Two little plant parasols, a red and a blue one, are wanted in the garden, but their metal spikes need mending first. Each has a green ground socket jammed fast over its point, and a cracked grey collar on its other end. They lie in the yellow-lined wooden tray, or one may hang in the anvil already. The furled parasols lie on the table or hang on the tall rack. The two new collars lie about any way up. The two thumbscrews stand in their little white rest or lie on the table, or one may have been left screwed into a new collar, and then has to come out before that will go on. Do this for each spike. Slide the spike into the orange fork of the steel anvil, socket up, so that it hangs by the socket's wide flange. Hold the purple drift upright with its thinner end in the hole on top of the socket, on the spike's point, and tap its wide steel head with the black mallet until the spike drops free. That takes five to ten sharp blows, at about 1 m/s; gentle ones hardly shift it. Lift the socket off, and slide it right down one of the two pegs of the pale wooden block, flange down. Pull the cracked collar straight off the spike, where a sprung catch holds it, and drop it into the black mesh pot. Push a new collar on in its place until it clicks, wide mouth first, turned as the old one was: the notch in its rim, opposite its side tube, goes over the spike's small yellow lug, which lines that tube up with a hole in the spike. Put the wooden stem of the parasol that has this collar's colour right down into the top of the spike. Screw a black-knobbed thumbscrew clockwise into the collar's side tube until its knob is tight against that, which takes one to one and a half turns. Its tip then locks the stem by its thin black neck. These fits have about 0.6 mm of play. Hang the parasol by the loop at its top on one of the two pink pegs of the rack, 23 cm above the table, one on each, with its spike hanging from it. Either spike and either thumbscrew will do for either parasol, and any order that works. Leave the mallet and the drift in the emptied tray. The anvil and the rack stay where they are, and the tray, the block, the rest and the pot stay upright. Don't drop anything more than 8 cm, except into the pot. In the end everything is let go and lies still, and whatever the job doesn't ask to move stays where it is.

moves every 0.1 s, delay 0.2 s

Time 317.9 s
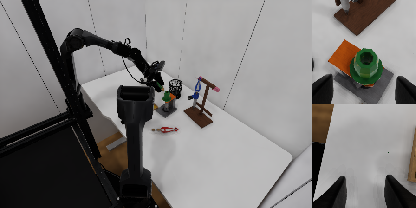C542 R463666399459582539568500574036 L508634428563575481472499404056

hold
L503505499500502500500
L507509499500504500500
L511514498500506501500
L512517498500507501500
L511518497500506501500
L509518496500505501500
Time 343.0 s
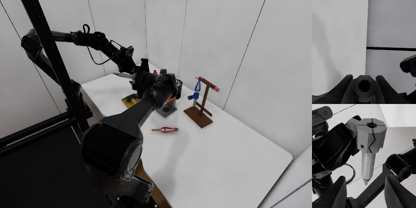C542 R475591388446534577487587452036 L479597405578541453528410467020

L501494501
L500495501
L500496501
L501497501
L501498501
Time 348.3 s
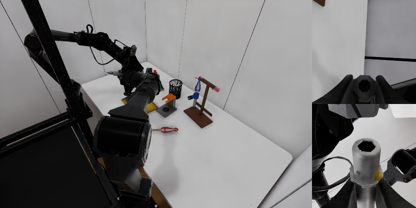C542 R461594398441530575486588454018 L484597408581540458528409468020

hold
hold
hold
L509505512507499500490
L518508523513497499490
L517508522513497499490
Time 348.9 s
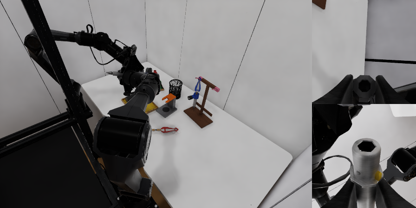C542 R461594398441530575486588454018 L485597409582540459528410467020

L519511525515497500490
L523514527517498500490
L519512523513498500490
L520515522514499501490
L523517522516500502490
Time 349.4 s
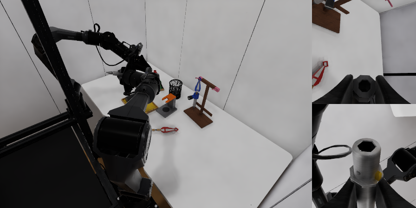C542 R461594398441530575486588454018 L493601418583547470528418450020

L521516520515500502490
L522518521516501502490
L524520522517501502490
L519516517514501501490
L519517518515501501490
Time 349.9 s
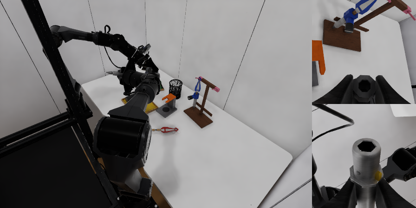C542 R461594398441530575486588454018 L502608427582554480530431434020

L522518520517502501490
L518514516514502501490
L518514519515502501490
L520515523517503501490
L517511519515502500490
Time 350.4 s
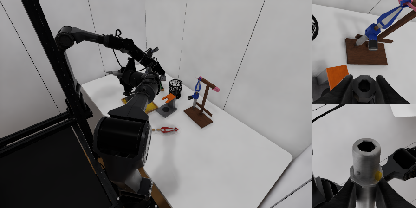C542 R461594398441530575486588454018 L510616435580559491530447420020

L517513523516502500490
L520513528517502500490
L516509523514502500490
L516511526514502501490
L519513529516502501490
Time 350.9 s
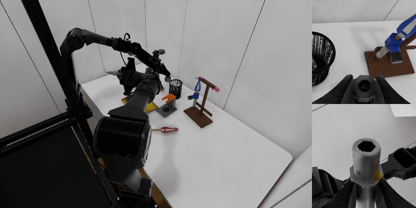C542 R461594398441530575486588454018 L518622443579561500526466409020

L517511527514502500490
L518515528513502501490
L519518528512502502490
L520519528512502503490
L514514521509501502490
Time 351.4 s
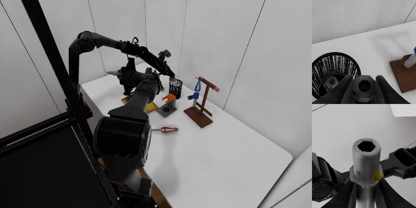C542 R461594398441530575486588454018 L526629453578562508522484404020

L510514516506500501490
L508513512503500501490
L507513511502499501490
L506512510502499500490
L505509508502499500490
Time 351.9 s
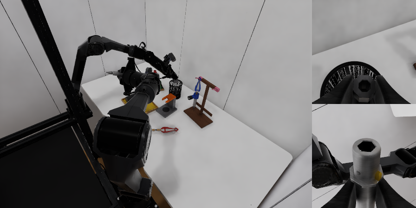C542 R461594398441530575486588454018 L531637459576564512520495402020

L504505507
L503504506
L502504506
L501505505
L501506505
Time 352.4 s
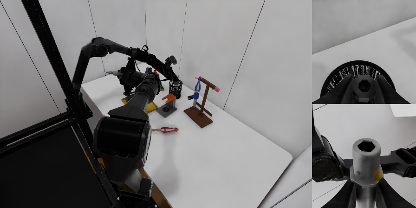C542 R461594398441530575486588454018 L533642461575565513519497402020

L500504504
L499503503
L499501502
L498501502
L498502502
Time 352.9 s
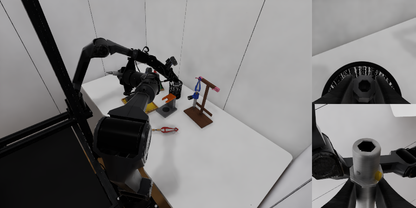C542 R461594398441530575486588454018 L534643462575564514519499402020

L498502502
hold
hold
hold
hold
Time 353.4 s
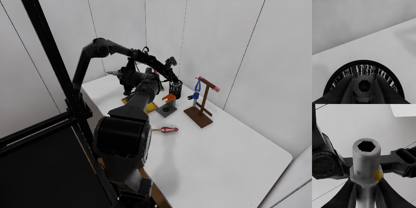C542 R461594398441530575486588454018 L533644462575564514520498402020

L500499500500500500540
L500499500500500500540
L500499500500500500532
L500499500500500500513
hold
hold
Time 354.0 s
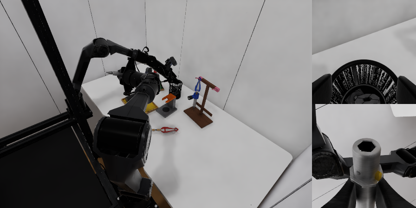C542 R461594398441530575486588454018 L533644462575564514520498402059

hold
hold
L500492500
L499486500
L497481502499500501500
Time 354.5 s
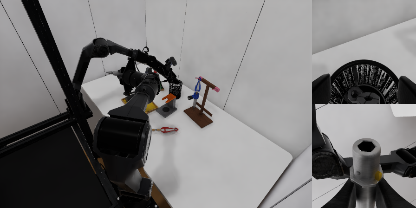C542 R461594398441530575486588454018 L533644462575564514520498402060

L494478504499499502500
L484485515495496506500
L475494523493493509500
L475500523493493509500
L473501524492492508500
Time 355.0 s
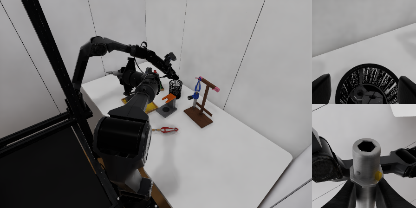C542 R461594398441530575486588454018 L530638466573567514524495403060

L471499525493491509500
L472498524493492508500
L471496526494490508500
L470495528495489509500
L472494526496489508500
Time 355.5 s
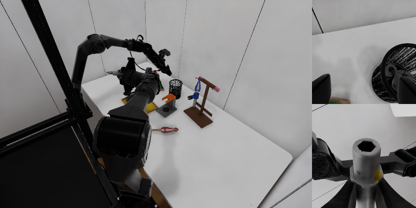C542 R461594398441530575486588454018 L519638477563576516537489408060

L474497529497488508500
L475501533498486508500
L481502527498488506500
L484513528498488506500
L486522529498488505500
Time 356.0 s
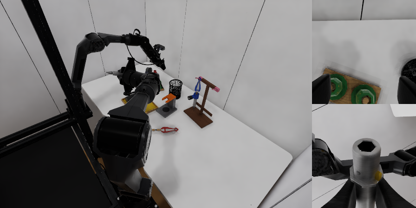C542 R461594398441530575486588454018 L509636490552582523555489417060

L486528532499487505500
L485530533500488505500
L486530533501489503500
L487528531502491502500
L487525529503493501500
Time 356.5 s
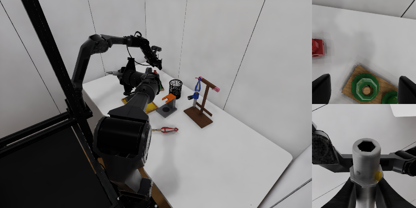C542 R461594398441530575486588454018 L502645502542586530569491428060

L487523525503495502500
L488522520503497502500
L490519516503498502500
L492517513502498501500
L493514510
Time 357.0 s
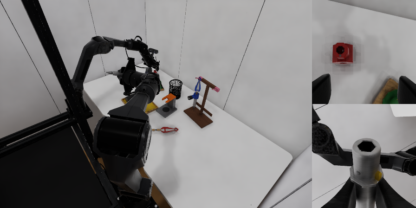C542 R461594398441530575486588454018 L497653513538585536576494435060

L494513508501499501500
L494512507
L495511506501500502500
L495511506
L495511505502500502500
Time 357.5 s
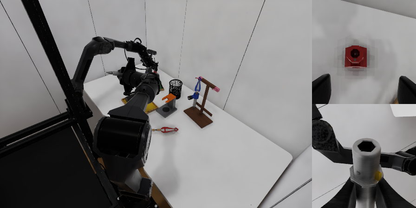C542 R461594398441530575486588454018 L495657517537584539577495437060

L496509504
L497508502
L498506501
L498506500
L498506500
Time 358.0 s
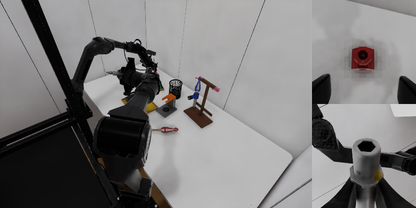C542 R461594398441530575486588454018 L494658519536584541578497437061

L498506500
L499505500
L499503500
hold
hold
hold
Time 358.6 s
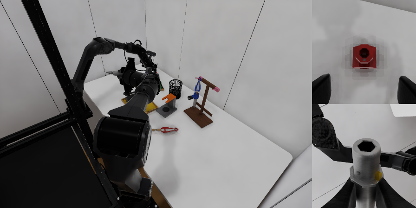C542 R461594398441530575486588454018 L493660519535584541577498437061

L504510505499499500500
L507518509
L509520511498499501500
L509516510
L508510508
L506508506499499500500
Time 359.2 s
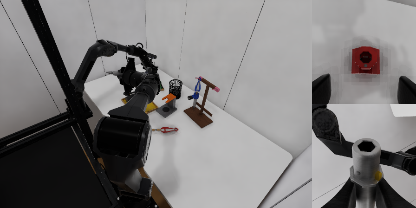C542 R461594398441530575486588454018 L495666521534585540578498437061

L504506504
L502503502
L502502502
L503503503
L503504503
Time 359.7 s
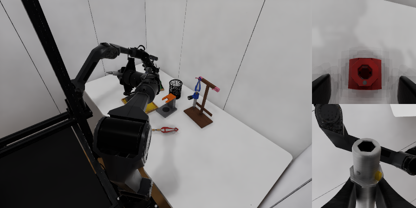C542 R461594398441530575486588454018 L497671523534585540578498437061

L503505503
L502503502
hold
L501498500
L501497499
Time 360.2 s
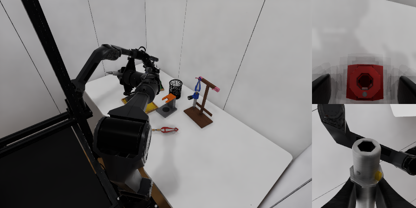C542 R461594398441530575486588454018 L498673525534585540578498438061

L500497499
L500498499
L501498499
L501498500
hold
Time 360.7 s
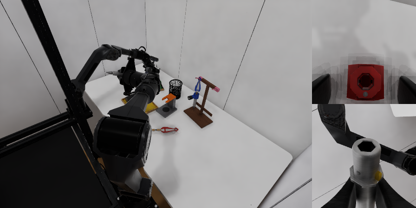C542 R461594398441530575486588454018 L498673525533586540578498438061

hold
hold
hold
L500499500500500500460
L500499500500500500460
L500499500500500500460
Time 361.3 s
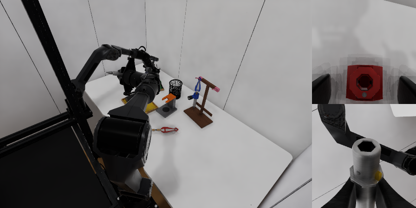C542 R461594398441530575486588454018 L498673525533586539579498438061

L500499500500500500472
L500499500500500500472
L500499500500500500472
R506498492503502494490 L500492500
R513496485506503487490 L500485500
R518493481508504482490 L500473497500499499490
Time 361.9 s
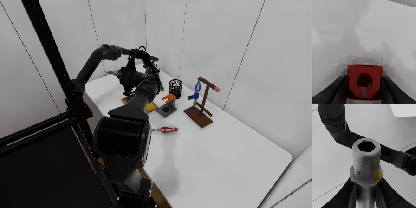C542 R461594398441530575486588455018 L498673524533586539579498438030

R521494480509505481490 L500462495499499499490
R521496483508506482490 L496461484495496498490
R520496485508506483490 L493465474491494497490
R518497489506505486490 L492475472490493497490
R518497490506505487490 L490483466488491498490
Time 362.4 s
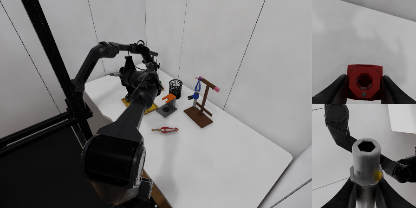C542 R465589390449532580505594466018 L497661522533587538580495441030

R518496490506505487490 L490487460487491499490
R518495491506505487490 L491489459487491499490
R519494491506506487490 L492489457487491498490
R520492492507506486490 L492490456487491498490
R519492493507506487490 L492491457487491499490
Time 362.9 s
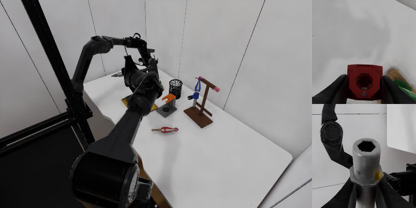C542 R470585385457533584519594473018 L493653511532590529586485452030

R520490494507507486490 L492492456487491499490
R521488494508507486490 L492493454487491500490
R521487495508507487490 L493494456488492500490
R523485498508507486490 L494495455488491500490
R525484500508508486490 L494495453487491500490
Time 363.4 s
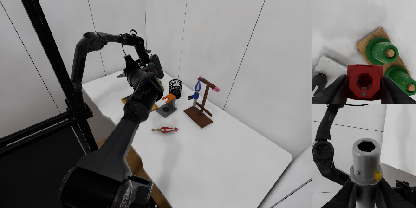C542 R475582382467532589533592479018 L489647495531593518591476467030

R527484501508509485490 L494495451487490500490
R521488501506507489490 L495498465491494500490
R520492505506507491490 L497499465491494500490
R522494508505508491490 L497499461489493500490
R524495509505509491490 L497498457488492500490
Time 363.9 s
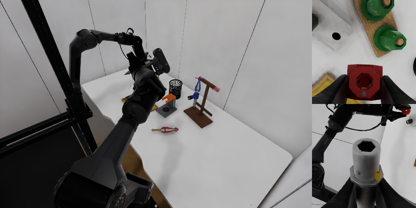C542 R483577381479529593547587484018 L487643478531595507594471484030

R525504513503510493490 L498497454487491499490
R526513517502511494490 L499497453487490499490
R525519518500510495490 L500497455488491499490
R522531517497510496490 L500497456488491499490
R518539515496510497490 L501496456487491498490
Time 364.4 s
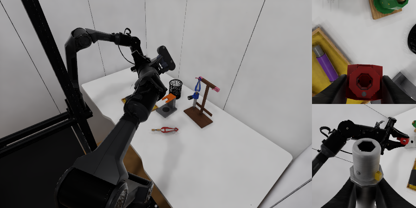C542 R490577385491525596553583483018 L486641462533594497595467500030

R516543515495510497490 L502496456487491498490
R514546511494510495490 L503495458487491497490
R512547507494509495490 L504495460488491497490
R510548505494509495490 L504495461488491497490
R508549501493508493490 L504494461488491497490
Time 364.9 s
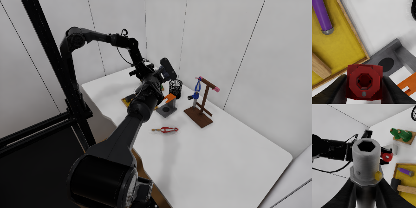C542 R495592391502531595554580473018 L487638445536592485593466518030

R506548498493507492490 L503493461488491497490
R505547496493506490490 L503492462487491497490
R502547493494504488490 L502491462487491497490
R500546490494503486490 L501491462487491497490
R498544489495502486490 L500491463487491498490
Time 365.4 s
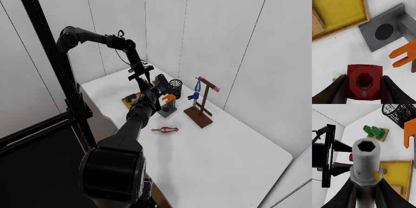C542 R495611390512540591557572461018 L488634430542587475588467535030

R494541488495499484490 L498489461485491498490
R491538488496496483490 L496488459484491498490
R492530490497496484490 L496490465487492499490
R489524492499493485490 L493489465486493500490
R486521494500491485490 L491488463485493500490
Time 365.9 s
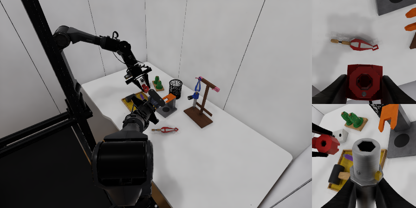C542 R491628386517545588570557457018 L487628415549579464582472551030

R487517495500492487490 L491490467487494501490
R484514498500491489490 L487490466487494502490
R482511500500490489490 L483490465486494502490
R480511502500489489490 L480490463485495503490
R487508501500492492490 L486494474490496502490
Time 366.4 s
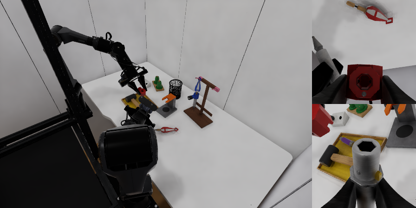C542 R485636384513544589583544466018 L483623401552572454577483561030

R484508503500491492490 L487498480492497502490
R481508505500490492490 L487501483494498502490
R479507507500489492490 L487502483494499503490
R483504507501491494490 L489503486495499503490
R486500509501493495490 L492505490496499502490
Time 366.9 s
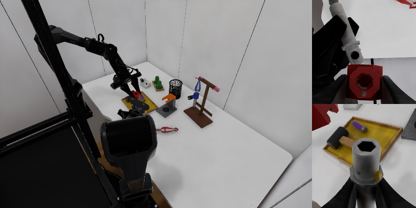C542 R476640385504546588591535477018 L477619391553566447575493566030

R488499509501494496490 L494507494
R490499508501495497490 L495508495
R491501506501495497490 L495507496
R491503505500495497490 L496507496
R491502505500496497490 L496507496
